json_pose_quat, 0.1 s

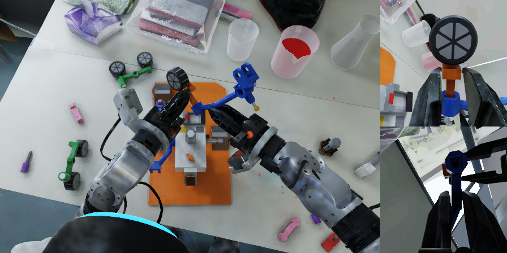R 308 -54 220, 53 84 -10, -76 52 39, 10. L 330 9 211, 92 -37 -16, -3 -45 89, 18. Camera 83 -44 682, 37 6 -93, 16 -99 0
{"right": {"position": [0.308, -0.054, 0.220], "rotation": [0.508, -0.221, 0.709, 0.437], "gripper": 0.010}, "left": {"position": [0.330, 0.009, 0.211], "rotation": [0.443, 0.709, 0.277, 0.474], "gripper": 0.018}}

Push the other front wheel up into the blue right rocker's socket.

{"right": {"rotation": [0.507, -0.222, 0.709, 0.437], "gripper": 0.000}, "left": {"position": [0.329, 0.007, 0.211], "rotation": [0.444, 0.709, 0.275, 0.474], "gripper": 0.005}}
